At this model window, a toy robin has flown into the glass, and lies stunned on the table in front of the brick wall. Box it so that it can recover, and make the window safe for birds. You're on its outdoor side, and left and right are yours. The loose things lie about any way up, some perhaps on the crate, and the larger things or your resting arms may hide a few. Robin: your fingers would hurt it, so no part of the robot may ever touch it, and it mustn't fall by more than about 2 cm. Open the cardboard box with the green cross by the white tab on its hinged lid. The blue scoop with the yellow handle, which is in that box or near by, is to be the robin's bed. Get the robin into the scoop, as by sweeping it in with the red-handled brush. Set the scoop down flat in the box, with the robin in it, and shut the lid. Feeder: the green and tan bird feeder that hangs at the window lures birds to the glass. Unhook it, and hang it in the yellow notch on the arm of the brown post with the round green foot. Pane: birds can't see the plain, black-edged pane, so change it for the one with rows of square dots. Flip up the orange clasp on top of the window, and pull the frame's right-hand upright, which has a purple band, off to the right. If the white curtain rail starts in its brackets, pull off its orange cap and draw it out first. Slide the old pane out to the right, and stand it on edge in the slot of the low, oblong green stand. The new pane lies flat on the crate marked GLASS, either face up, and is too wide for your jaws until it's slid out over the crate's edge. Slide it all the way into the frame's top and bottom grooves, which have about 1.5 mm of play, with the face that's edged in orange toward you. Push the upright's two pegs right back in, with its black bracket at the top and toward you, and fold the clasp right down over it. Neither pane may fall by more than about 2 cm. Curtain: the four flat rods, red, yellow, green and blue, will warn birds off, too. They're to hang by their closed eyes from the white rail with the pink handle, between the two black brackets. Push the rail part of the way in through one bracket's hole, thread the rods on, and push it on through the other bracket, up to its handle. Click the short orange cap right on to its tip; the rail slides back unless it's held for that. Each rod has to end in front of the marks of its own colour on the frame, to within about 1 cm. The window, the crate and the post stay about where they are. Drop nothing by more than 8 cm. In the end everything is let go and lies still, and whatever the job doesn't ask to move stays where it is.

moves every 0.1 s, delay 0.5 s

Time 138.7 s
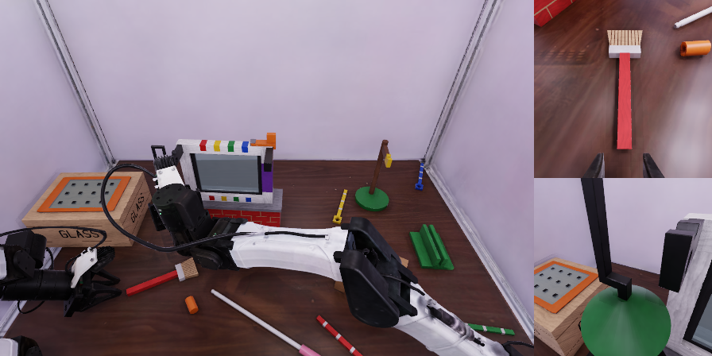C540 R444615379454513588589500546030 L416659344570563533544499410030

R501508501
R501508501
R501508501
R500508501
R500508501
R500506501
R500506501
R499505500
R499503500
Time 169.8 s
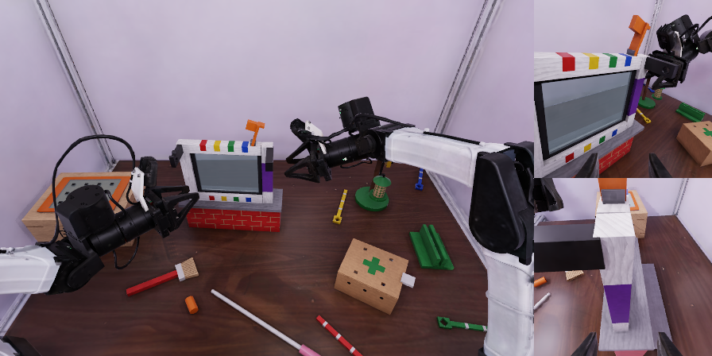C540 R510614394410542510510498599047 L460610368577501564563487424038

L494503498503502503500
L494501500503501502500
L493499500503500501500
L496499500503501501500
L498500499
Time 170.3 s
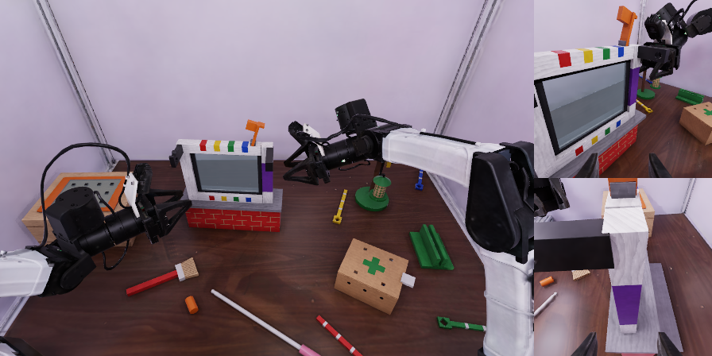C540 R510614393409541508508499600047 L457612367580503560560496420038

hold
hold
hold
R491501506501503500500
R482503512502505501500
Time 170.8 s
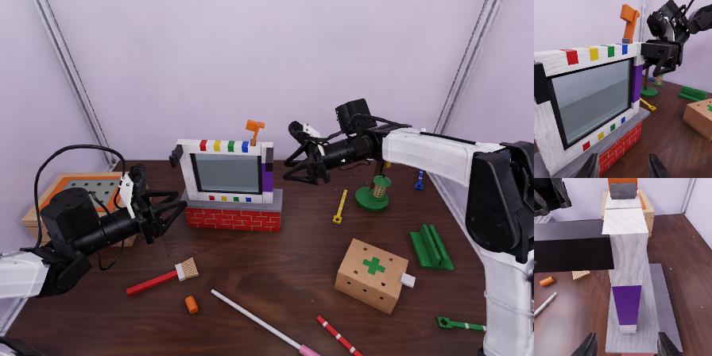C540 R510614393409541508508499600047 L455612367579503561561498421038

R477506512502504501500
R475509510502504501500
R480509507501503500500
R484507506501503500500
R487505504500501500500
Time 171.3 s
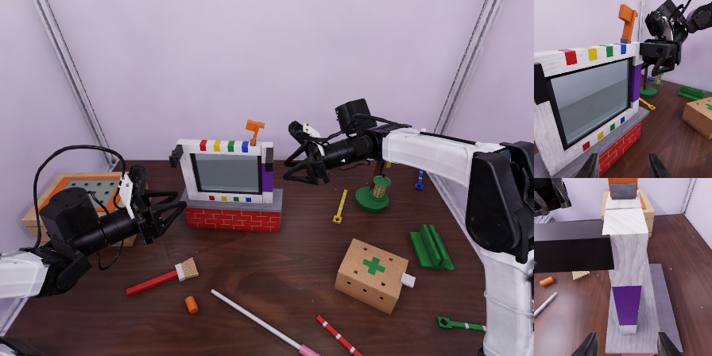C540 R509614394409541508508499600047 L455612367580503560560498420038

R487506502500500500500
R491505502
R494504502
R497501503
R498500504
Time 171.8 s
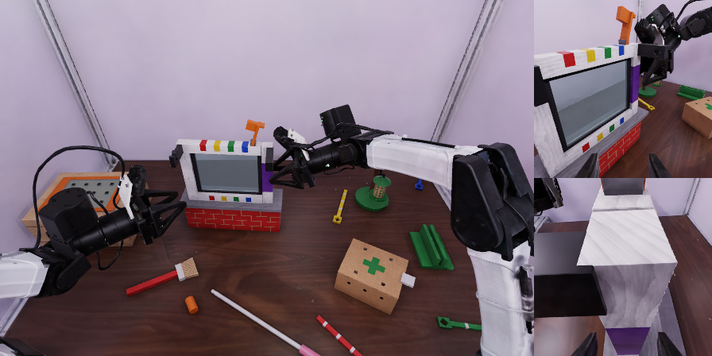C540 R501618394409541507507499600047 L455612367580502559559500420038

R498500504
R498500504
R498500504
R499500504
R499500502500502499495
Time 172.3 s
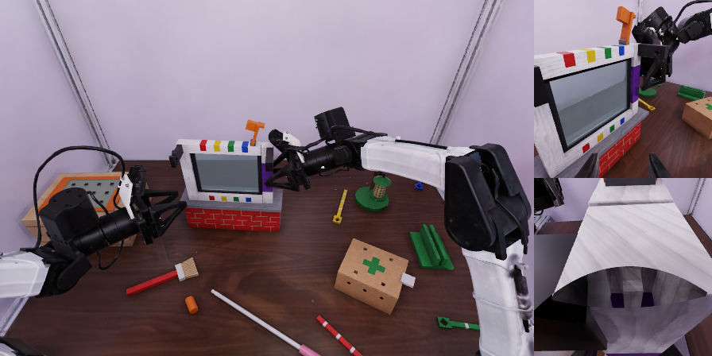C540 R499619394409541506506499600047 L455612367580502559559500420038

R500500501500501499495
R500500500500501500493
R500499500500500500493
R501500500500500500493
R501500499500500500493
R501500499500500500493
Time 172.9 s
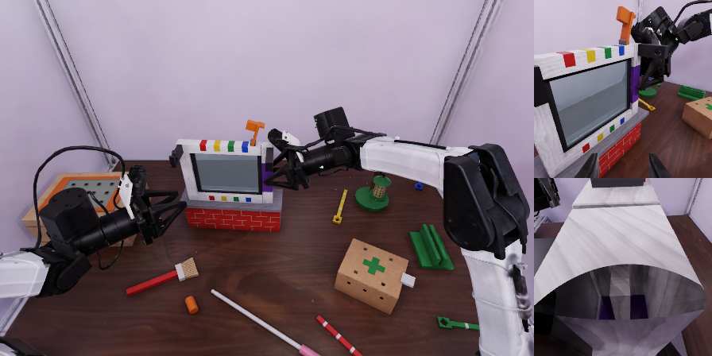C540 R499620395409541508508499600043 L455612367580502559559500420038

R501500499500500500493
R501501499500500500493
R501500499500500500493
R501501499500500500493
R501501500500500500493
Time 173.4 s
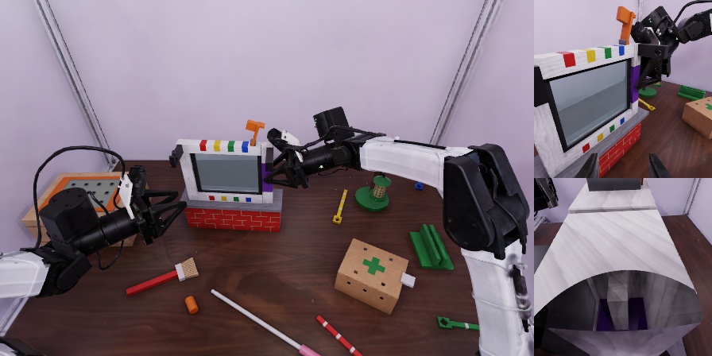C540 R499619395409541508508499600033 L455612367580502559559500420038

R501501500500500499493
R501501500500500500495
R501501500500500500495
R510502498499500499506
R519503495499499499500
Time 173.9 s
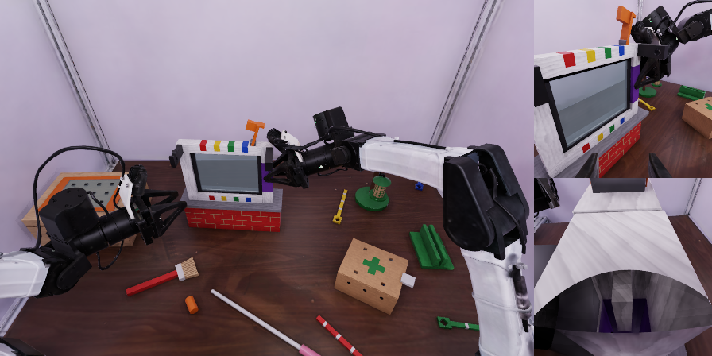C540 R498619394409541507508499600023 L455612367580502559559500420038

R518503494
R519504492497498499500
R519505492497498498500
R519505490497497498500
R521505489497497498500
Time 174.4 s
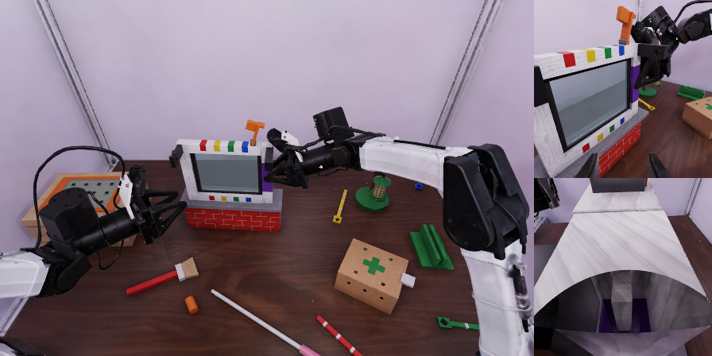C540 R498619394409541507508499600022 L455612367580502559559500420038

R521504490497498498500
R521504492496498498500
R520504493496499498500
R518503493496499499500
R517503495496500499500
